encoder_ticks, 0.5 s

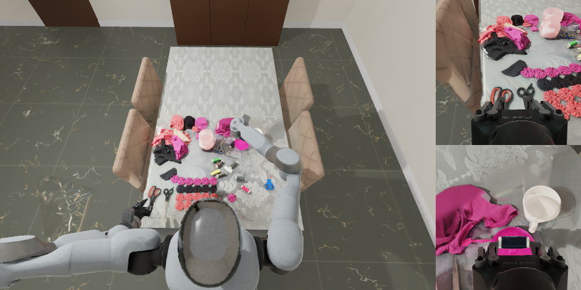R joints 12 77 -73 47 151 -17 62, 714 -167 54, 33 -19 -93, -50 -87 0, 57. L joints 42 25 66 -139 -70 -21 -24, 280 341 133, 74 -12 -66, -17 -99 0, 33. Camera -81 -20 1306, 51 1 -86, 2 -100 0
2183,2926,1222,2583,3769,1860,2752,57,2525,2327,2804,461,1248,1807,1772,33

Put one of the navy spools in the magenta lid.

2172,2931,1221,2568,3764,1860,2739,16,2527,2326,2806,462,1250,1806,1771,34
